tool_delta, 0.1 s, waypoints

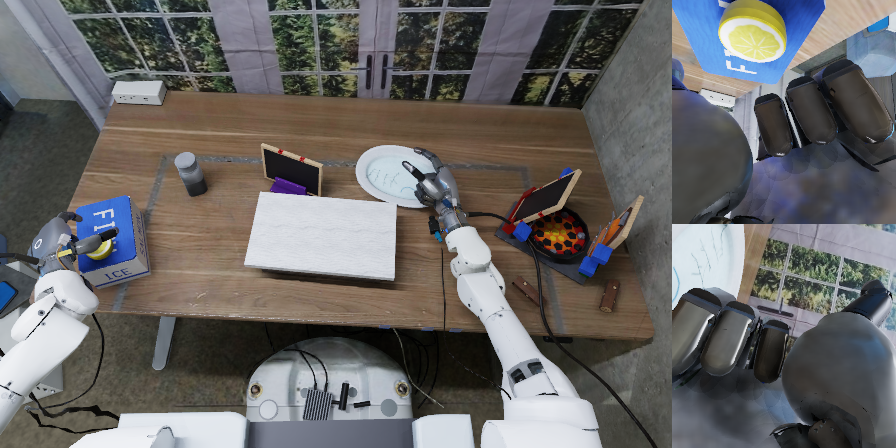R 188 850 668, -87 -9 48, -37 -53 -76, 95, tips -71 -105 234, -75 -221 233, -25 -143 134, -4 -144 128, 9 -151 122. L -515 834 461, 14 88 45, -96 1 28, 77, tips -94 114 225, -95 204 224, -40 140 131, -21 144 128, -4 149 121. Camera 986, 1 86 50, 100 -1 0

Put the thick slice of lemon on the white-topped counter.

L524502492499500500502i500500500
